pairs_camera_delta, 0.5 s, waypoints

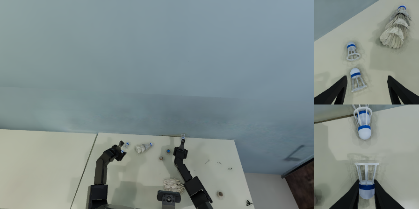R 193 378 1321, 18 12 98, 95 22 -21, 22. L -266 357 1250, 36 7 93, 78 53 -34, 61. Camera 1257, 1 -68 -73

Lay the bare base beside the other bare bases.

R: position x=-61 y=-23 z=-62 rotation rx=+5.1 ry=-23.0 rz=-30.0 grip=-11 | L: position x=+92 y=-26 z=-15 rotation rx=+16.3 ry=+13.4 rz=+35.6 grip=+1
